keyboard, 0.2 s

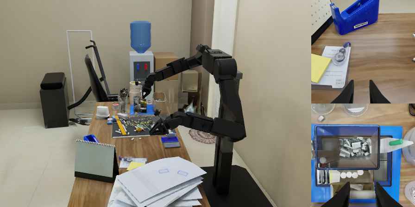R -97 716 2121, -37 93 -1, -7 -2 100, 32. L -23 689 1410, -86 50 -5, -6 -1 100, 20. Camera 824, 0 34 94, 100 0 0

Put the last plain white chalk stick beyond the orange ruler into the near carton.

R> f1 s1 x10
